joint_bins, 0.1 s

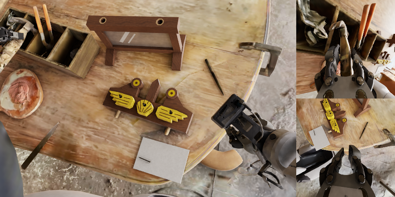R joints 0 -12 -23 -121 -25 -11 16, 363 -151 148, 36 68 -64, 88 -47 0, 14. L joints 14 -31 -3 -30 -25 -25 -54, 512 593 128, 47 -22 -85, 18 -92 34, 34. Camera 179 -161 851, 26 30 -92, 27 -94 -23

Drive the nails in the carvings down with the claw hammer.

128 128 128 128 128 128 128 29 128 128 128 127 128 128 128 0
